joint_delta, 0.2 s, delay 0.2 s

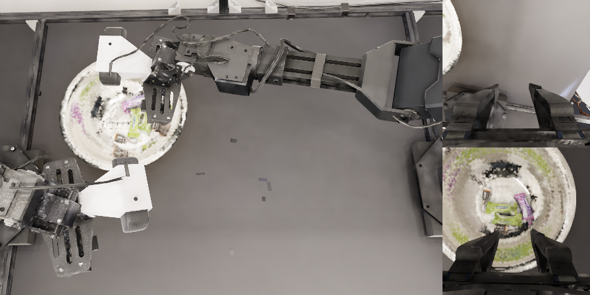R joints -16 44 -33 0 51 -14, 178 149 107, 14 47 -87, 99 -6 13, 44. L joints -18 -15 30 0 77 -30, -78 218 186, 1 1 -100, -97 -22 -2, 43. Camera -167 4 787, 33 1 -95, -2 -100 -2

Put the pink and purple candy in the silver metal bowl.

R521424484503712637499 L500500500500500500501
